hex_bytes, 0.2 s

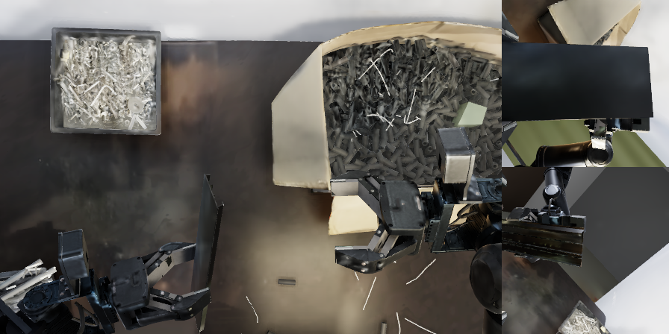R 129 580 -30, -98 21 -3, 12 68 73, 107. L -29 660 -110, 96 11 26, 26 -72 -64, 76. Camera 863, 6 100 6, 100 -6 0

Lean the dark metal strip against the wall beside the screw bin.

7F37BB96489B80281100087082B83A70F875803AAB
